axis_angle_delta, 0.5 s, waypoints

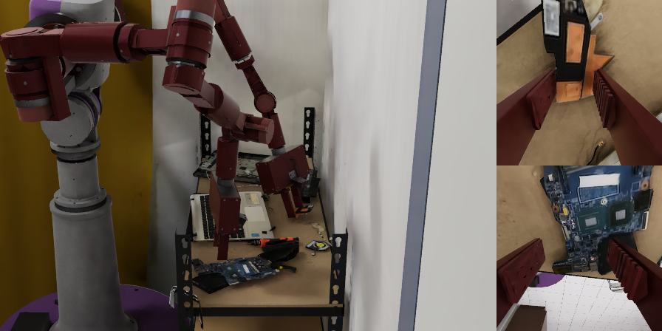R 357 -280 60, -8 -2 -100, 17 -98 1, 57. L 546 7 19, 27 -20 -94, -60 -80 0, 32. Camera 416 -1781 866, 0 93 -37, 100 0 0

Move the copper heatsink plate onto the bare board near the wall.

right position: -2.2 -1.1 -0.3; rotation: 0.01 0.36 0.93 2.7; gripper: 5.6
left position: -0.1 0.0 -0.1; rotation: 0.02 1.00 0.03 0.1; gripper: 2.8
